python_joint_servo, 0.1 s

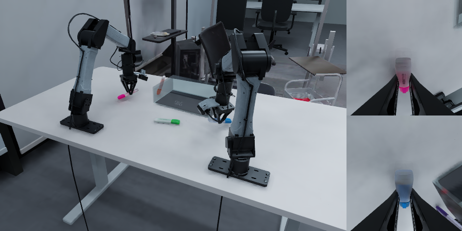R joints 30 91 55 -46 -3 -109, 245 -198 46, 9 11 -99, 64 75 14, 24. L joints -2 116 84 -68 8 33, 330 316 40, -18 -13 -97, -53 -82 21, 24. Camera -723 -464 616, 78 39 -49, 44 -90 -1
right.servo_j([0.526, 1.592, 0.956, -0.809, -0.049, -1.909])
right.gripper.move(0.024)
left.servo_j([-0.032, 2.024, 1.459, -1.188, 0.140, 0.569])
left.gripper.move(0.024)

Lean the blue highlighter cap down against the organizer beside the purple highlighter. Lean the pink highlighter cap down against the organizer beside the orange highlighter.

right.servo_j([0.244, 1.653, 1.077, -0.851, -0.481, -2.000])
right.gripper.move(0.011)
left.servo_j([0.005, 1.953, 1.469, -1.139, 0.426, 0.961])
left.gripper.move(0.011)
